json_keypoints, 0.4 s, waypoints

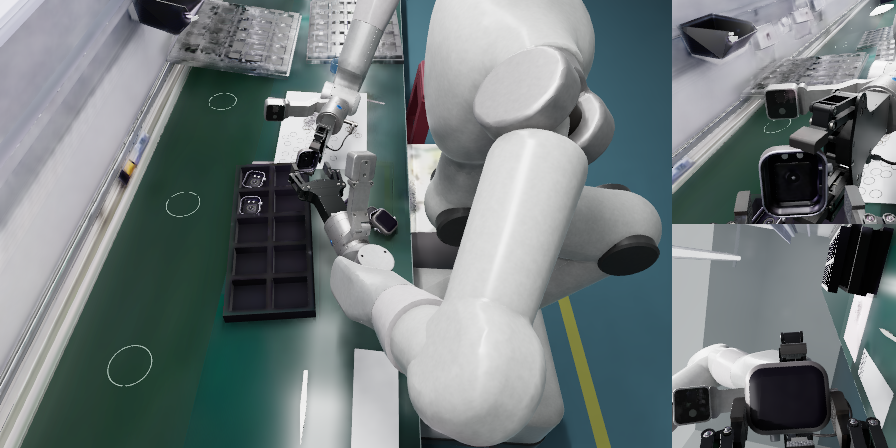R 298 -13 176, 14 97 17, 22 14 -97, 52. L 296 24 175, 45 -89 0, -86 -44 -26, 59. Camera 199 689 818, 5 -64 -77, -100 -8 0
{"right": {"points": [281.2, -129.7, 155.9, 290.4, -17.7, 211.3, 306.5, -7.8, 141.6]}, "left": {"points": [241.4, 131.0, 174.2, 261.4, 6.5, 164.4, 329.8, 41.3, 184.9]}}

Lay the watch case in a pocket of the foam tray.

{"right": {"points": [281.3, -129.9, 155.9, 292.1, -16.9, 204.6, 305.1, -8.9, 148.2]}, "left": {"points": [248.2, 121.0, 174.1, 269.0, -3.1, 164.3, 336.3, 31.2, 184.7]}}
